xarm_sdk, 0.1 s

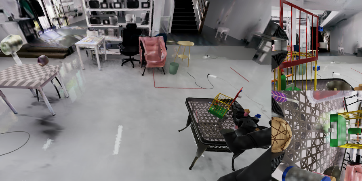R 243 -162 12, 81 38 -44, 42 -91 0, 67. L 416 42 244, 81 -58 0, 0 0 -100, 22. Camera -163 1197 1055, 77 -23 -59, -29 -96 0
right.set_servo_cartesian([243.1, -161.7, 12.4, 179.9, -63.7, 25.0])
right.set_gripper_position(607)
left.set_servo_cartesian([415.6, 41.5, 243.9, -90.0, -0.1, -125.7])
left.set_gripper_position(197)

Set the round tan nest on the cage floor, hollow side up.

right.set_servo_cartesian([245.1, -160.1, 34.9, 179.7, -63.9, 25.1])
right.set_gripper_position(237)
left.set_servo_cartesian([415.7, 41.6, 243.9, -90.0, -0.1, -125.6])
left.set_gripper_position(0)
